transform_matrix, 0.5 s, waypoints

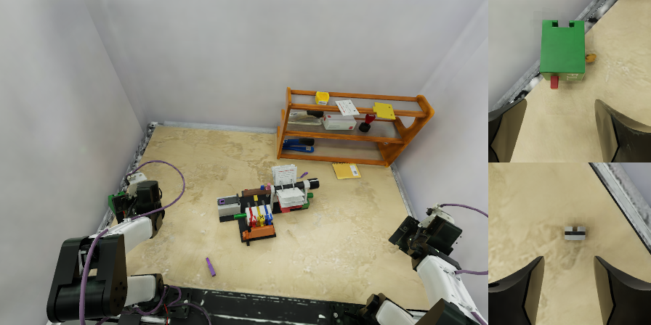R 231 -456 64, 59 -39 -70, -58 -82 -3, 55. L 256 469 65, 42 78 -46, 69 -60 -41, 77. Camera -83 53 819, 62 4 -79, 8 -100 2
right matrix: 0.562 -0.577 0.592 0.231 -0.423 -0.816 -0.394 -0.456 0.711 -0.029 -0.703 0.064; gripper: 0.055
left matrix: 0.598 0.685 0.416 0.256 0.147 -0.604 0.783 0.469 0.788 -0.407 -0.462 0.065; gripper: 0.077

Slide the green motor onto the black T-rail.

right matrix: 0.572 -0.586 0.573 0.223 -0.415 -0.810 -0.415 -0.458 0.708 -0.001 -0.707 0.058
left matrix: 0.596 0.688 0.414 0.256 0.147 -0.600 0.786 0.469 0.789 -0.408 -0.459 0.065
